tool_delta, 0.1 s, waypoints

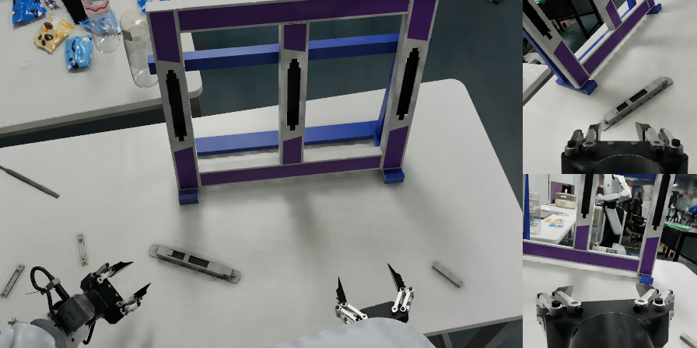R 183 1045 460, -16 25 96, 97 -15 20, 90. L -224 1068 464, 41 61 68, 64 33 -69, 49. Camera 1158, 0 84 54, 100 0 0

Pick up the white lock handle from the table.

L511497527474487528499
